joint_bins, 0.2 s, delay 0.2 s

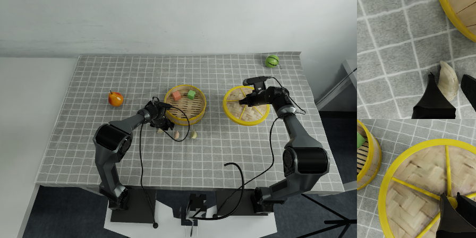R joints 0 93 -72 10 44 -19, 406 -265 161, 47 13 -88, 26 -97 0, 15. L joints -26 107 -65 3 43 -13, 332 142 20, 13 -3 -99, -26 -96 0, 39. Camera -114 32 942, 47 2 -88, 3 -100 -1

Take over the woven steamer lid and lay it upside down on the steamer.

129 125 130 144 129 138 0 128 118 118 127 148 129 102
